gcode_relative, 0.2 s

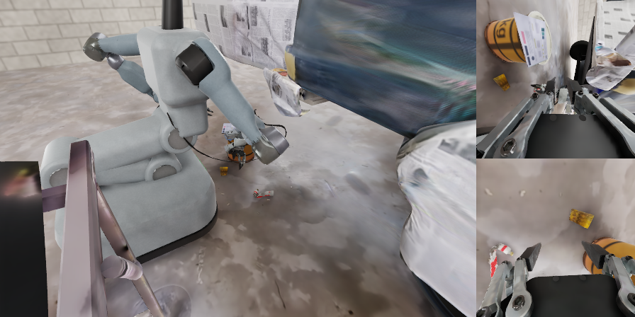R 258 22 114, -4 19 -98, 9 98 18, 82. L 225 260 336, 74 -58 -34, 27 -21 94, 20. Camera -263 -903 893, 41 71 -57, 87 -50 0

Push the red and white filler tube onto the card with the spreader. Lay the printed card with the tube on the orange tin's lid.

T1 G91 G1 X-8.7 Y13.8 Z-9.2 A-1.6 B-4.7 C12.8 S80.3
